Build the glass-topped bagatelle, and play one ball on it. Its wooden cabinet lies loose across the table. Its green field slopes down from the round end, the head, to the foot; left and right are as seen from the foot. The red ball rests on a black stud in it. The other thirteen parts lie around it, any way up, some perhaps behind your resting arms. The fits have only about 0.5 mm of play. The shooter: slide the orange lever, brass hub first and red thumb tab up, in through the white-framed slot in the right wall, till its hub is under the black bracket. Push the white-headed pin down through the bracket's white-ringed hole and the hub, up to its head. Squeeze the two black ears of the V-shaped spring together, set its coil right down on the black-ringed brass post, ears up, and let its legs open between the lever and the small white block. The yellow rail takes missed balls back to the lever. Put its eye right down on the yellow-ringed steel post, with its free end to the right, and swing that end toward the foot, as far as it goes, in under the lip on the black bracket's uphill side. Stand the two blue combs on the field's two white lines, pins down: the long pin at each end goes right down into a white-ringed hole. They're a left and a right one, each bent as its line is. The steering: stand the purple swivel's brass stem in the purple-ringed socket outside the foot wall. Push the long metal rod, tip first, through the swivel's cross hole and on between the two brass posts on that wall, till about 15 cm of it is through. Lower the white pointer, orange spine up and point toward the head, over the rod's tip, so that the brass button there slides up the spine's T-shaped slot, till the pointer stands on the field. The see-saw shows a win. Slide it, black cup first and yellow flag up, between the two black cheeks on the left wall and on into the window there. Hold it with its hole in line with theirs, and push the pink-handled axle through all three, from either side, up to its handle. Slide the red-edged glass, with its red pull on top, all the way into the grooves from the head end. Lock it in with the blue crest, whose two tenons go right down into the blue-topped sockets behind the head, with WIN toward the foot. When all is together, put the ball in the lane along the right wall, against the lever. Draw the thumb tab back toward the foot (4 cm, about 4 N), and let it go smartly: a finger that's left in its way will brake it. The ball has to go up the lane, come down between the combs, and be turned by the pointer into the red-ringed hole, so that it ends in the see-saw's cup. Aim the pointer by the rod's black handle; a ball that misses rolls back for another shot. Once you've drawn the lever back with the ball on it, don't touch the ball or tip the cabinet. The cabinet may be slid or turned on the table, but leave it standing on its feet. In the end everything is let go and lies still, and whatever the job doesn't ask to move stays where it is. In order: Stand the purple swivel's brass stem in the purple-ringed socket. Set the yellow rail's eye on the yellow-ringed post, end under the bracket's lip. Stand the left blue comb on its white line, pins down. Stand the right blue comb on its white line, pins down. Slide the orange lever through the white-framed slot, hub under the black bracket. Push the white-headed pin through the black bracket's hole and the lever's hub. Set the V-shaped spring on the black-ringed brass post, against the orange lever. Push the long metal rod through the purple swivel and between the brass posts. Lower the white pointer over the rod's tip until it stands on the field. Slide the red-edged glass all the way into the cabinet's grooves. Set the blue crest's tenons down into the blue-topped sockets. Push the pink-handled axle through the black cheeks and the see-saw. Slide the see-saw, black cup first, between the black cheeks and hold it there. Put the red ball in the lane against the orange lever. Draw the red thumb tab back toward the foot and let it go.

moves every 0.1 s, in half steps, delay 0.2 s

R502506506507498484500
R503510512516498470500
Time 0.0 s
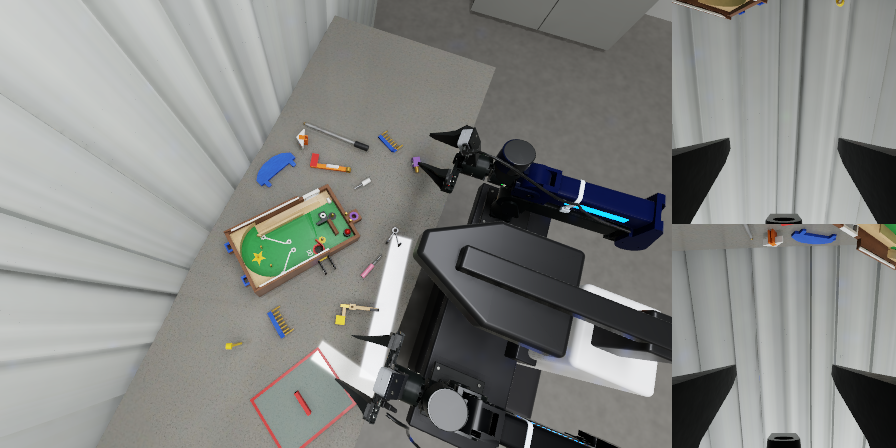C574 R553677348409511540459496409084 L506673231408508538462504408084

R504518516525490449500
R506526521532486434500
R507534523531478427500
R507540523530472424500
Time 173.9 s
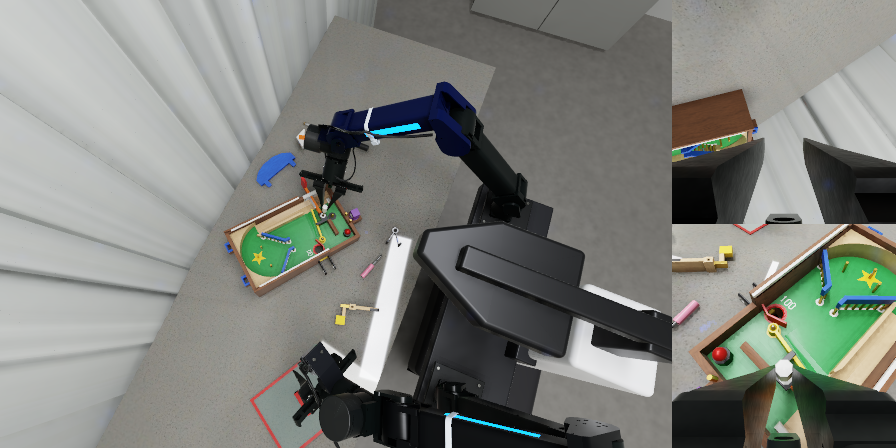C574 R492716323477572434404493526013 L482689225429563530435457438030

R501506502
R499510503
R498508501
R498510501
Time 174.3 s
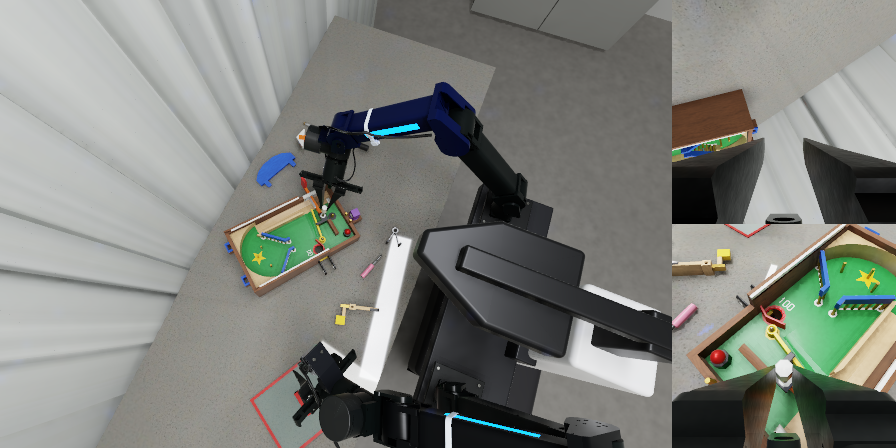C574 R491717323476571433404493527013 L482689225429563530435457438030

R498514501
R500512500
R500512500
R500514500
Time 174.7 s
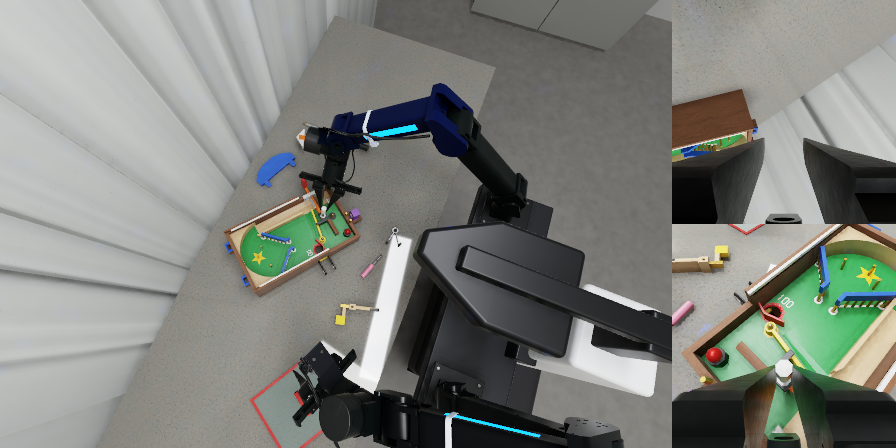C574 R491719323476571433404493527013 L482689225429563530435457438030

R500512500
R500512500
R500514500
R500512500
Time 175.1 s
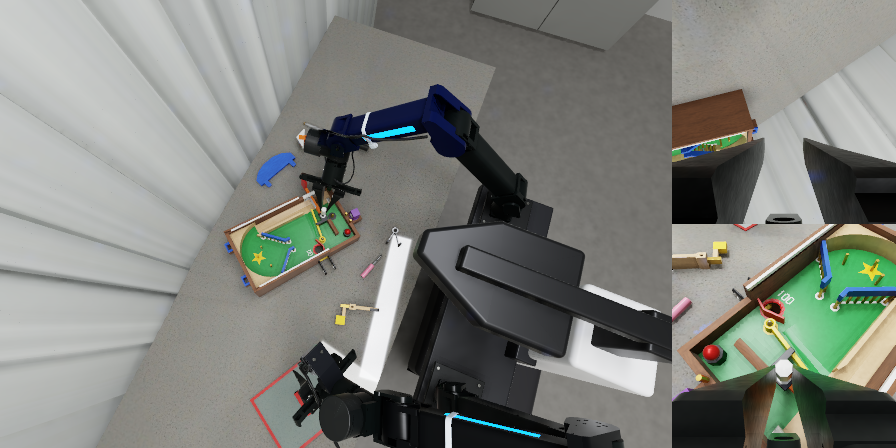C574 R491721323476571434404493527013 L482689225429563530435457438030

R500512500
R500514500
R500512500
R500512500
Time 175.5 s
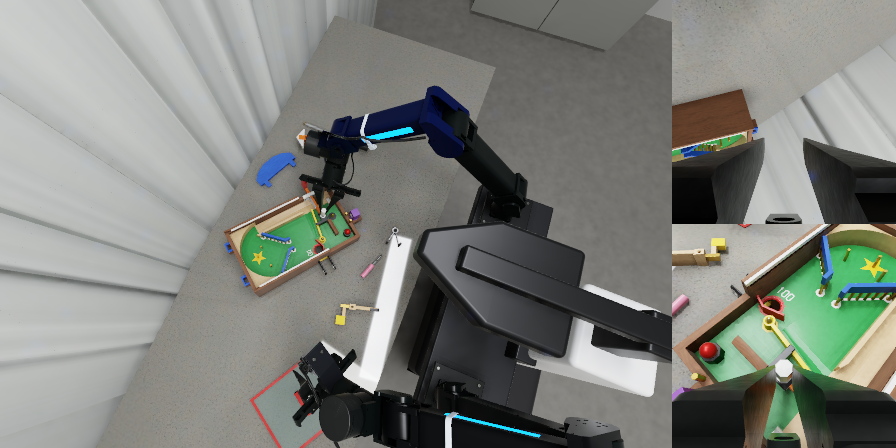C574 R491723323476571433404493527013 L482689225429563530435457438030

R500514500
R500512500
R500512500
R500514500
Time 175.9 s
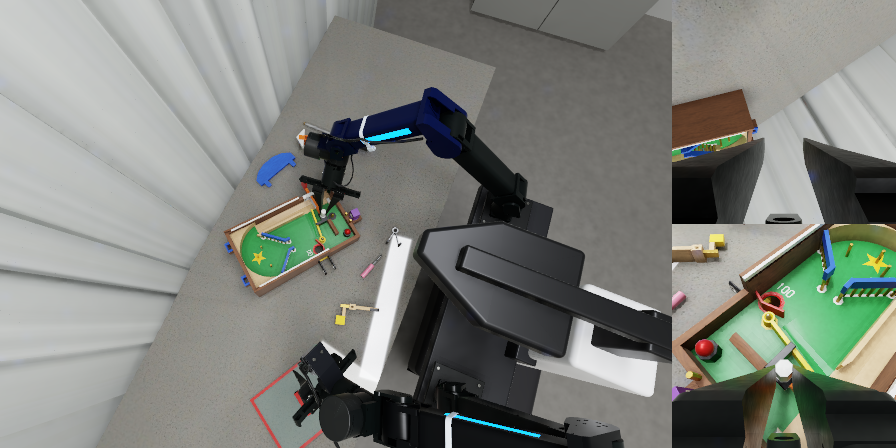C574 R490725323476571433404493527014 L482689225429563530435457438030

R500512500
R500518500
R500524500
R500500500500500500490
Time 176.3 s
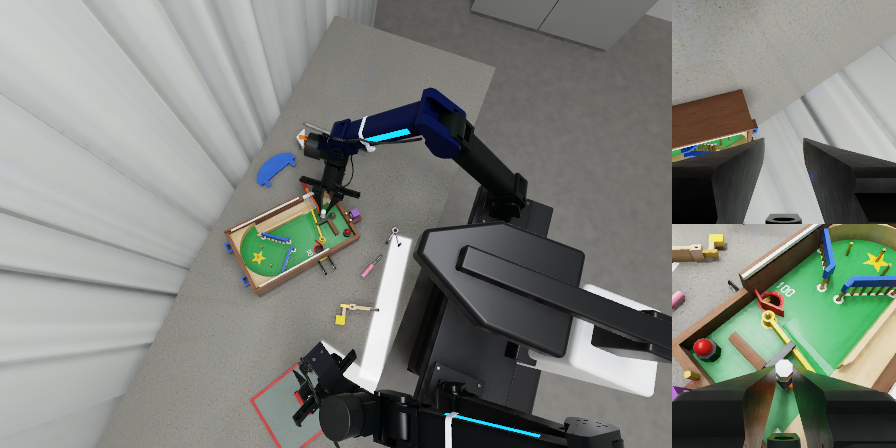C574 R490726323476570433404493528014 L482689225429563530435457438030

hold
hold
hold
R500504500502500499514
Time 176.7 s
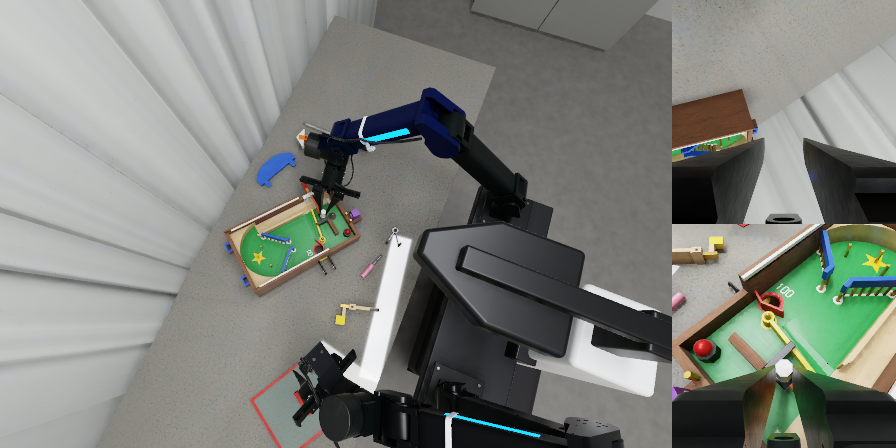C574 R490726323476569432404494528014 L482689225429563530435457438030

R500504500502500499508
R500502500500500500505
hold
hold
hold
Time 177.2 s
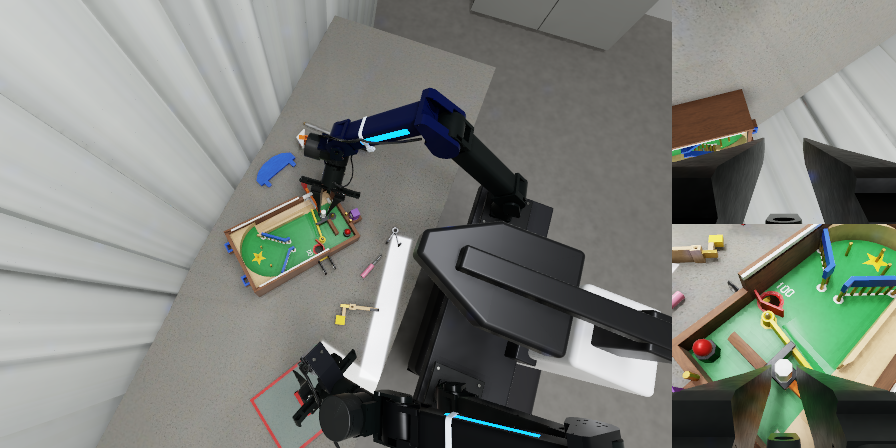C574 R490726322476570432404493528022 L482689225429563530435457438030

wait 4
R504492511
R508482520
R514468531503496501500
R516456535504494505500
R525460520514476518500
R536468505522460528500
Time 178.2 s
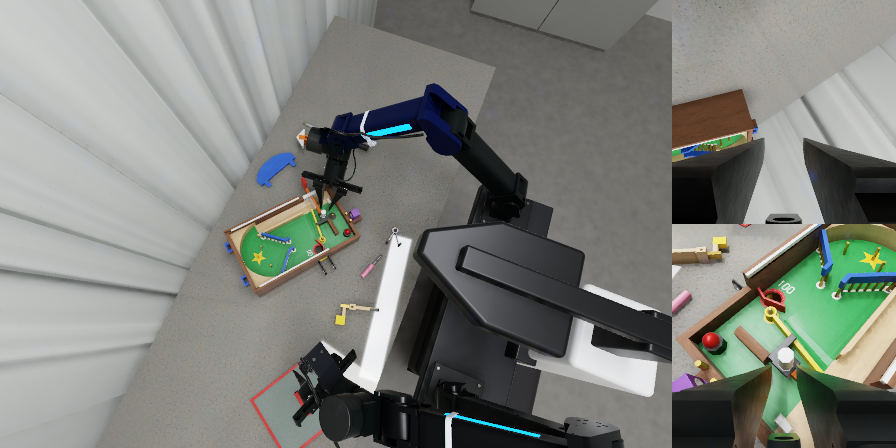C574 R492723326476569432404494528021 L482689225429563530435457437030

R544480487529444536500
R546486480533436541500
R544492476534430542505
R543492479533430545505
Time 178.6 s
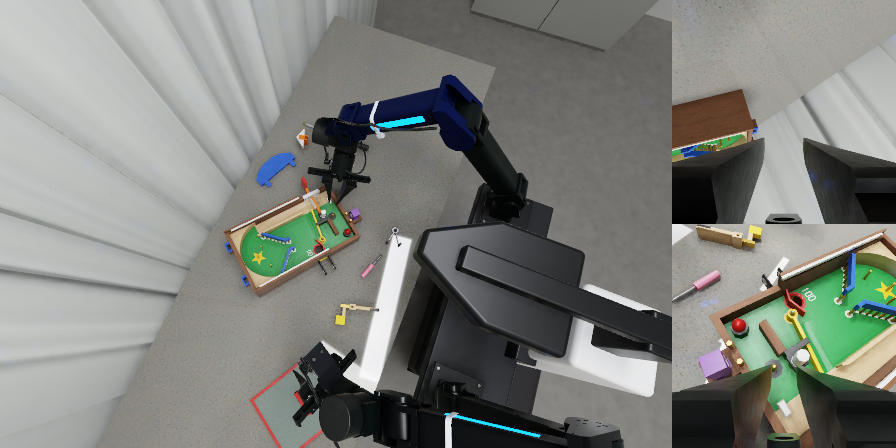C574 R499717327480574436403475502021 L482689225429563530435457437030

R544494480532428543509
R542496481530426544506
R540498482530424542509
R542498481530424542506
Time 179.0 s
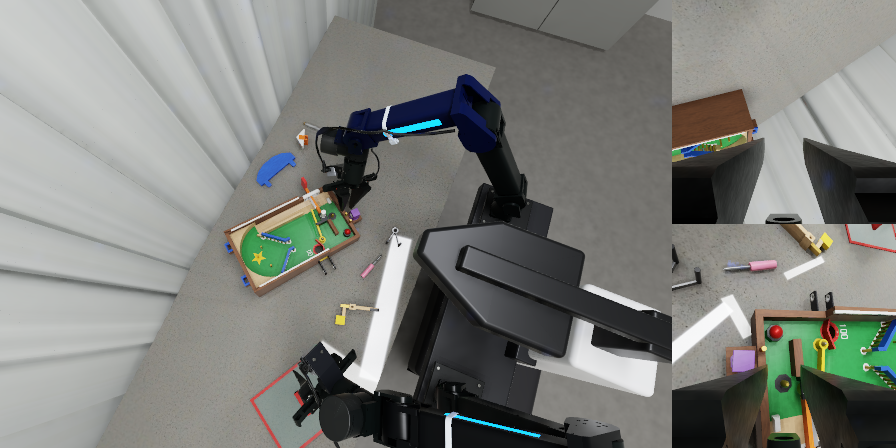C574 R508715322487581442422456456030 L482689225429563530435457437030

R540500482527424541509
R538500483527422541506
R538504483526422539509
R538504481526420537506
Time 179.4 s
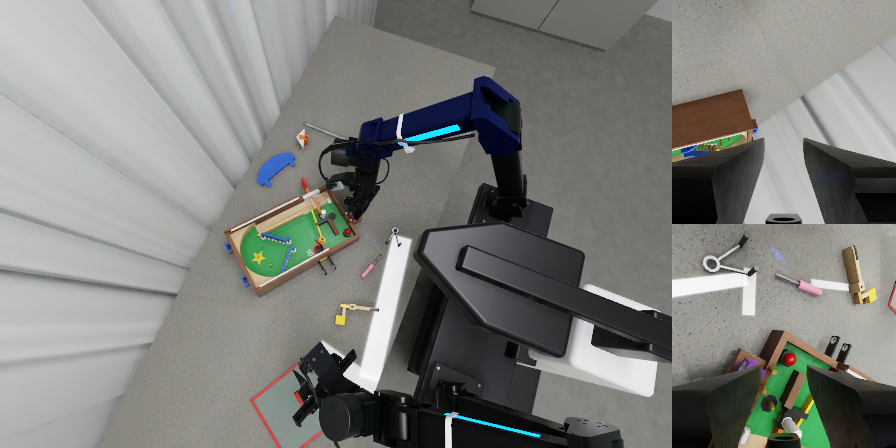C574 R518715317492587451463452421041 L482689225429563530435457437030

R536506481523420536509
R536506481522420534506
R536508481522418534508
R535510480521418532505
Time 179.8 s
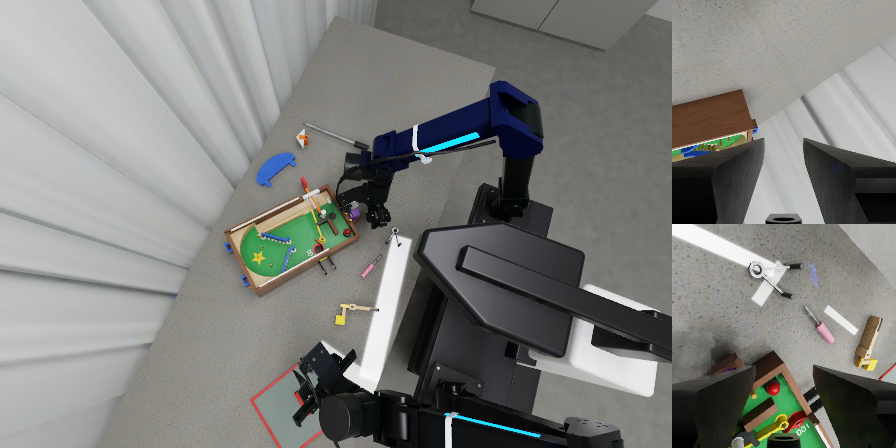C574 R527717313496592460515461409052 L482689225429563530435457437030

R535512480523418530500
R533514480522418528500
R533516480519416527500
R533516480519416527500
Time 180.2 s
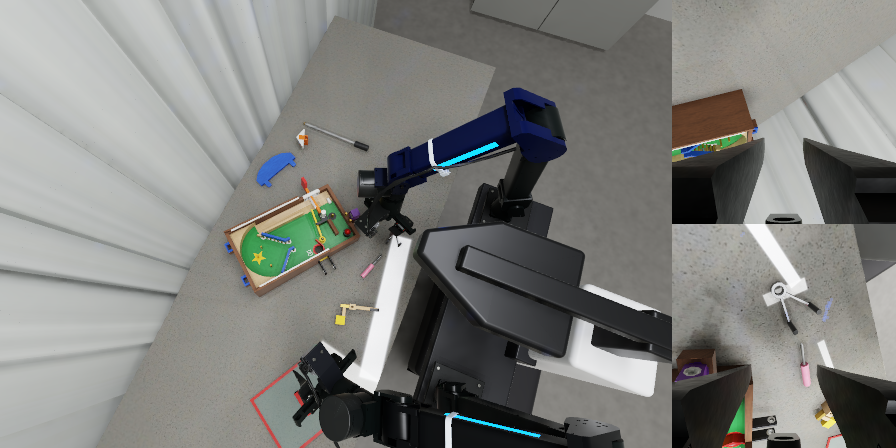C574 R536720309498596470564479426058 L482689225429563530435457437030

R519508488512446519500
R500500496504476511500
R492496501502494506500
R496496500
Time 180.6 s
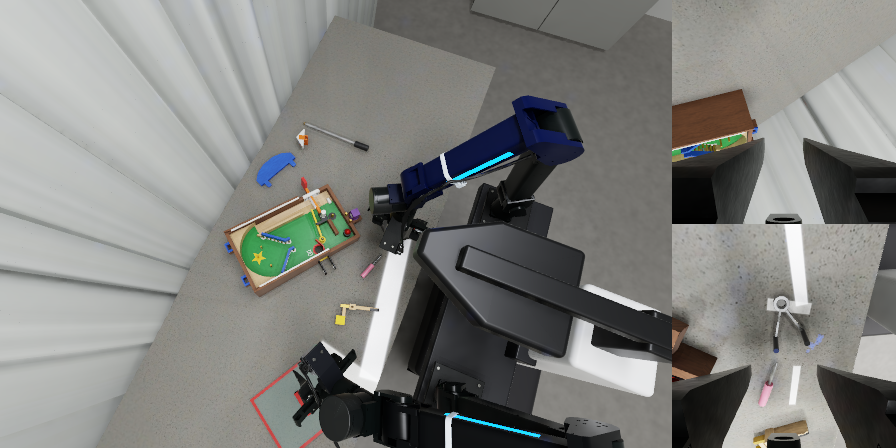C574 R543723307497598478590493457058 L482689225429563530435457437030

R497496497
R497496497
R497494497
R497494497
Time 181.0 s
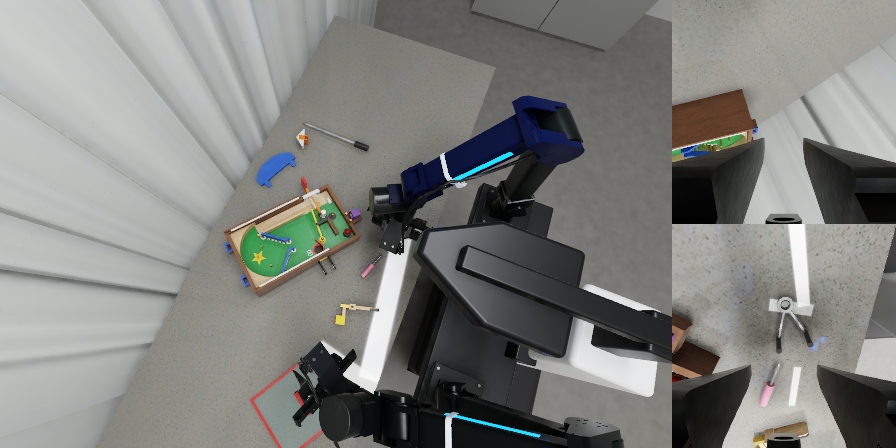C574 R542723307496598479591495458058 L482689225429563530435457437030

R497496497
R497496497
R497496497
R497494497
R497494497
R497496497
R497496499
R497496499
R497496499
R497496499
R497496499
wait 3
R510512492504478505500
R520524486510458509500
R518536486509464507500
R508542493504480505500
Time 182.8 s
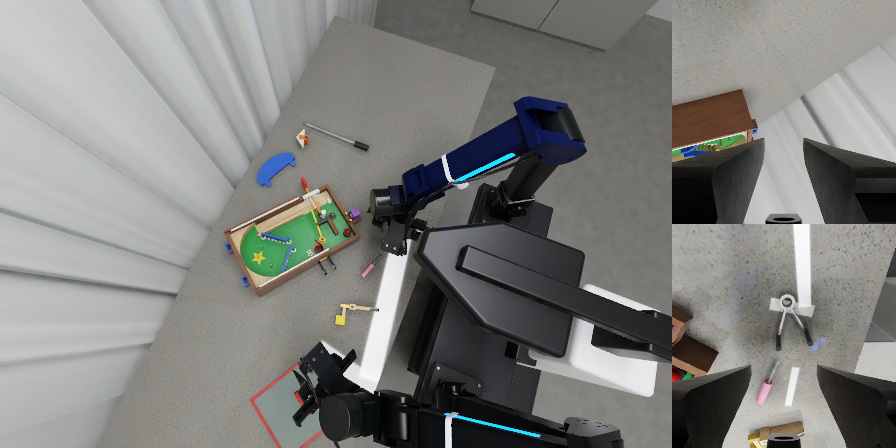C574 R543724306496598480594497466058 L482689225429563530435457437030

R499532498501492504500
R499518498
R498524494
R500540494500496500500
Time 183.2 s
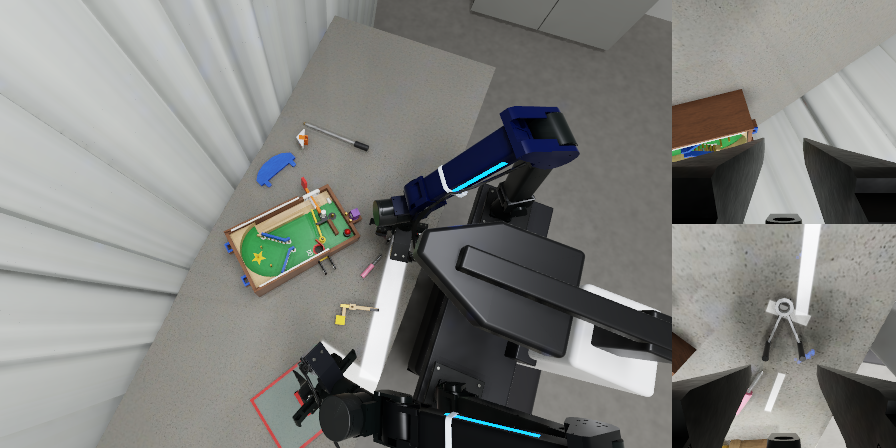C574 R545730304496598482598501479058 L482689225429563530435457437030

R500540496
R499532496
R500522496
R503516497
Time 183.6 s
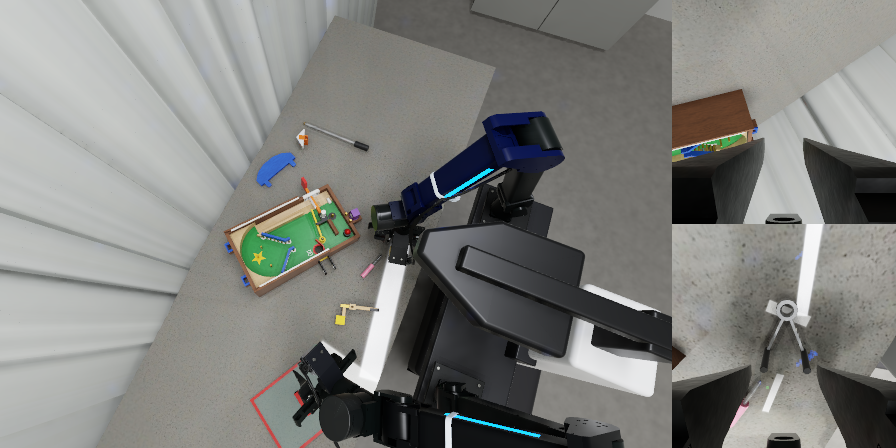C574 R544736303496598482598501481058 L482689225429563530435457437030

R502508499
R502504499
R504504500
R504504500
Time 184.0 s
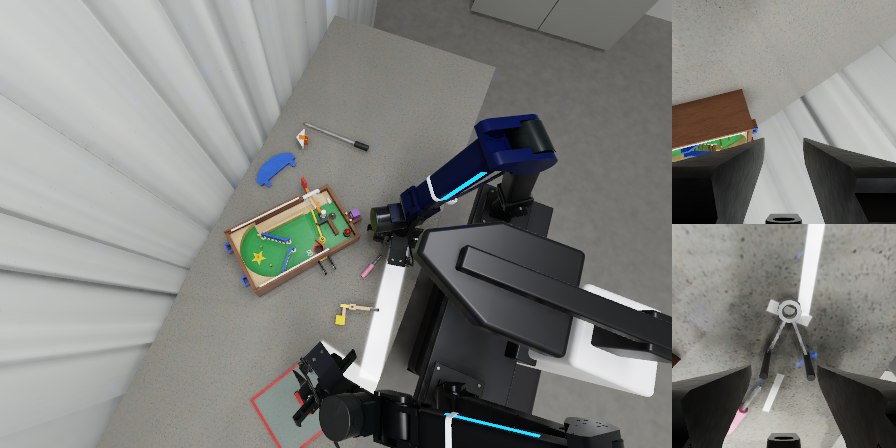C574 R544738303495598482598501481058 L482689225429563530435457437030

R504502500
R504502500
R504504500
R504504500
R504502500
R504502500
R504502500
R504502500
R504502500
R504502500
R504502500
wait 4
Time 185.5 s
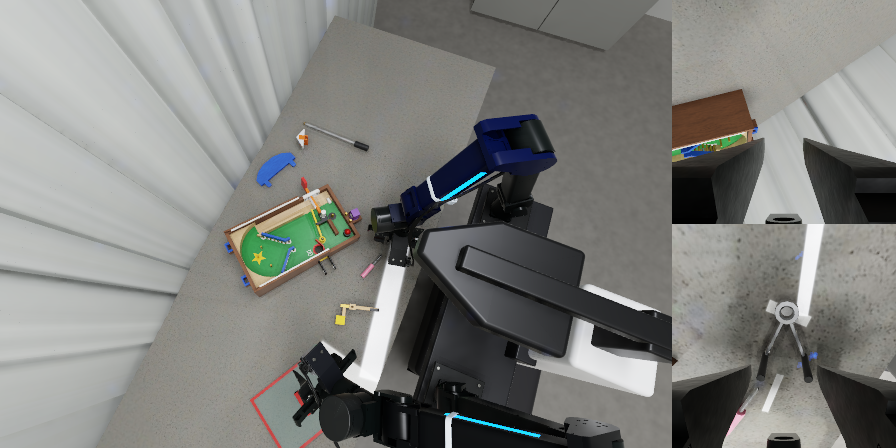C574 R544739303496598482598501481058 L482689225429563530435457437030

R500500500500500500460
R500500500500500500460
R500500500500500500460
R500500500500500500472
R500500500500500500478
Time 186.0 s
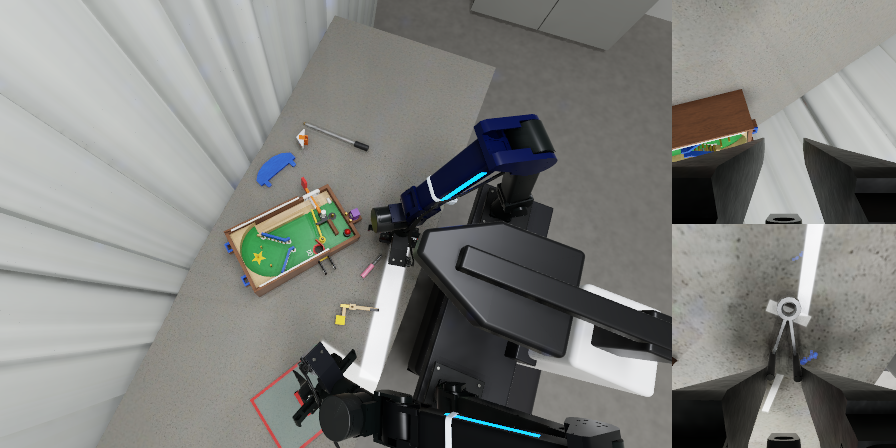C574 R544739303496598482598501481025 L482689225429563530435457437030

R500500500500500500478
R500500500500500500478
R500496500
R500492500
R500494500
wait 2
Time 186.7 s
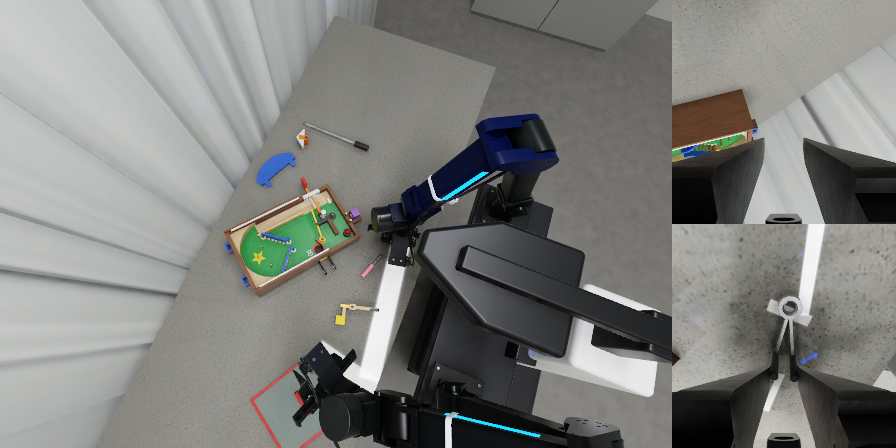C574 R544738303495598482598501481023 L482689225429563530435457437030

hold
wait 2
R500486500
R500474500
R495458504502506499490
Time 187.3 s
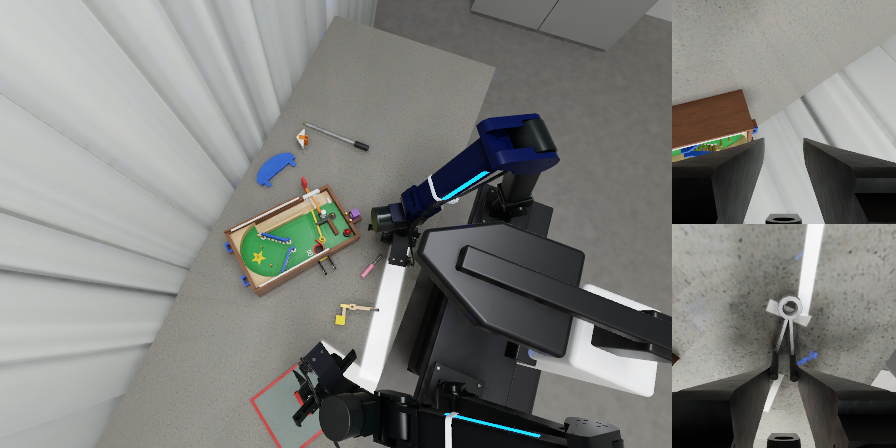C574 R544737303496598482598501481023 L482689225429563530435457437030

R492448507501512497490
R477448518501536497490
R464454527502556495490
R450462537501572493490
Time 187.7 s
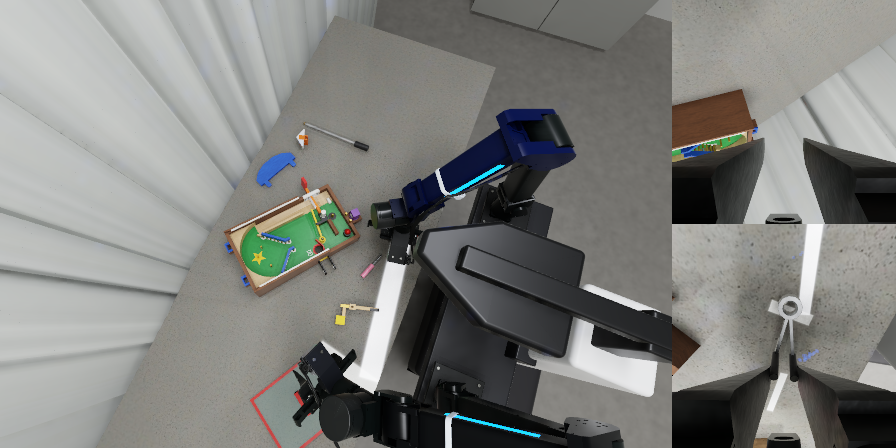C574 R542729303494598483597501475023 L482689225429563530435457437030

R443466542501580493490
R444472544500582496490
R443474542500584496490
R441478541499584498490
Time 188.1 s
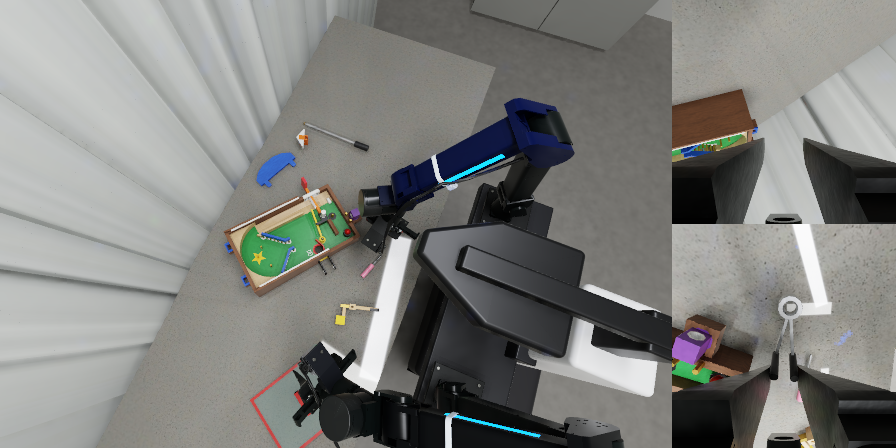C574 R532721309490599487577499436023 L482689225429563530435457437030

R442480543499586498490
R442484543497586499490
R440486543498584501490
R440490543499584503490
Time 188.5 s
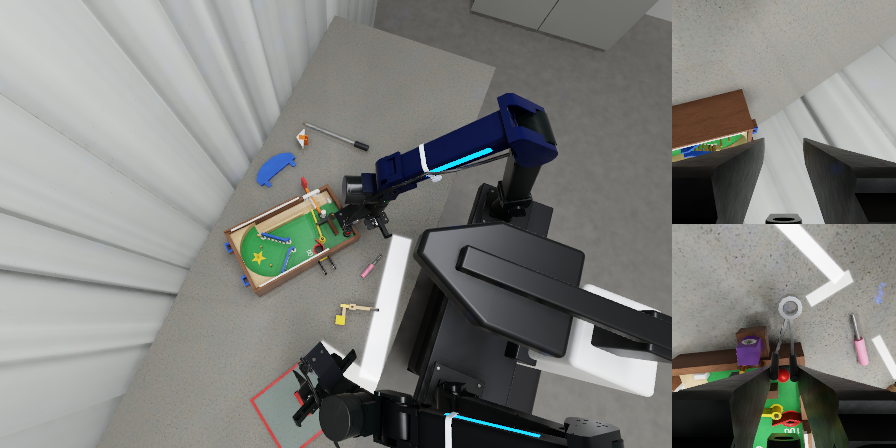C574 R520717316486599493534498406023 L482689225429563530435457437030

R441492545497586503490
R439496546497586503490
R439500546498586505490
R441504545496584506490
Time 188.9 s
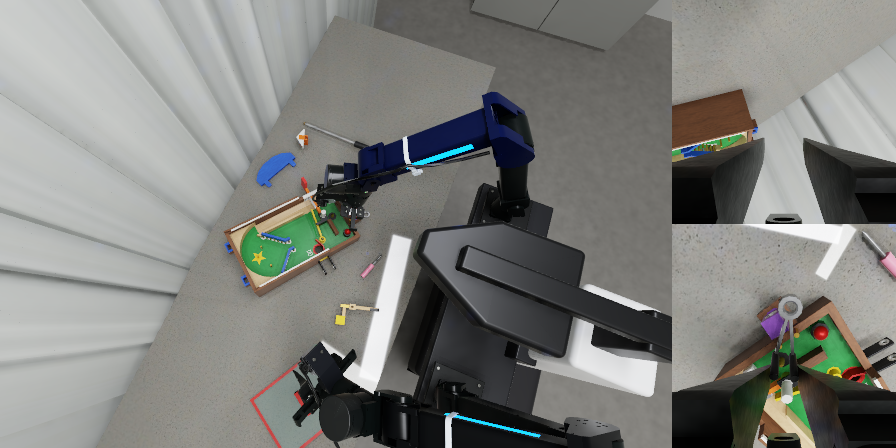C574 R508715323483598499483495402023 L482689225429563530435457437030

R441506547497584508490
R450516542499572507490
R458526536499560507490
R473536524500536504490
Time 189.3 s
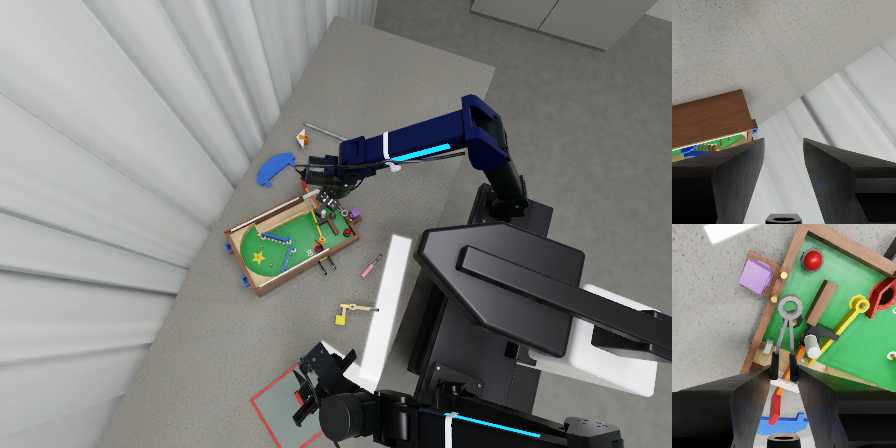C574 R496716330480598505437491423023 L482689225429563530435457437030

R481538518503518503490
R487526511503508503490
R489514511505504502490
R494506511505502502490
